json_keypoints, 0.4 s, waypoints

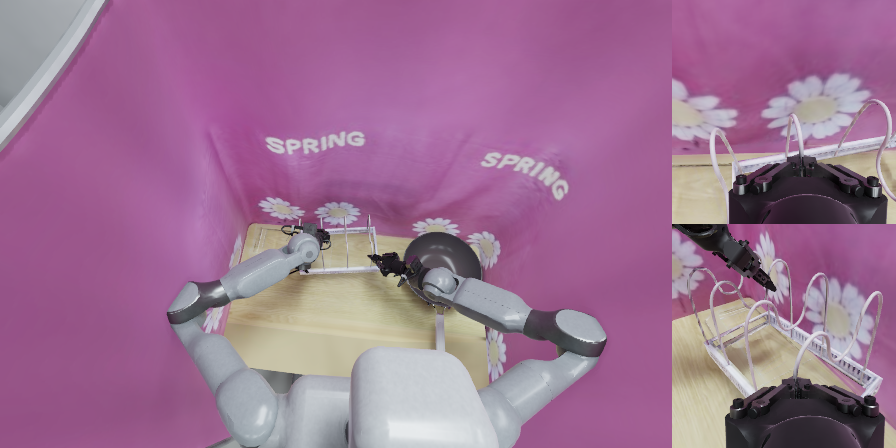R 515 -42 200, 47 66 -58, 82 -58 1, 3. L 608 140 212, 64 -11 -76, -11 -99 6, 3. Camera 64 57 1346, 45 3 -89, 6 -100 0
{"right": {"points": [457.9, -121.2, 269.6, 505.3, -35.0, 199.9, 524.3, -48.4, 200.0]}, "left": {"points": [531.3, 153.4, 302.9, 606.7, 128.3, 212.2, 609.1, 151.5, 210.9]}}

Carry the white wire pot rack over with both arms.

{"right": {"points": [418.7, -147.4, 239.8, 475.0, -67.1, 170.0, 490.1, -80.2, 170.0]}, "left": {"points": [519.7, 120.2, 273.1, 592.2, 89.3, 182.1, 596.3, 108.8, 181.0]}}
